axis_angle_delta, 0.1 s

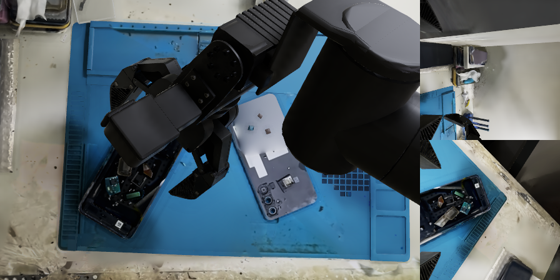R 367 44 46, -31 43 -85, 81 59 0, 108. L 261 226 209, 95 -13 -27, -13 -99 3, 108. Camera 305 -1 709, 11 -6 -99, -1 -100 6

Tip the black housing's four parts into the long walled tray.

right position: 0.3 -0.2 -2.4; rotation: 0.47 0.34 0.81 2.4
